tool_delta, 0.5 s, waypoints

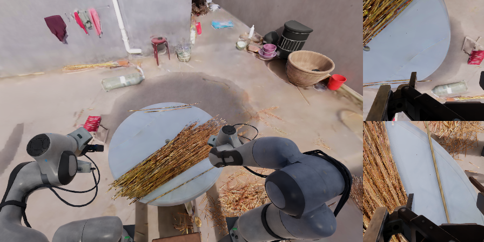R 218 1013 525, 0 100 5, 25 5 -97, 88. L -461 729 439, -5 88 48, -100 -4 -4, 88. Camera 1132, -2 76 65, 100 2 0

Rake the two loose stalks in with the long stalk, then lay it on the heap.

R474505544494498472500
